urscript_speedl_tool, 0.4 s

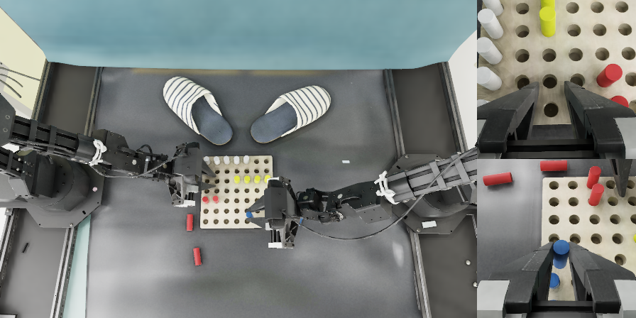R 22 707 85, -78 62 -1, 0 1 100, 12. L -83 754 179, 71 71 -1, -1 0 -100, 22. Camera 783, -1 95 30, 100 1 0

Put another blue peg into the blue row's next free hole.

speedl(in_tool([-0.019, -0.005, 0.012, 0.01, -0.05, -0.03]), a=5) # right
rq_move(255) # right
speedl(in_tool([-0.001, 0.000, -0.001, 0.00, 0.00, 0.00]), a=5) # left
rq_move(168) # left
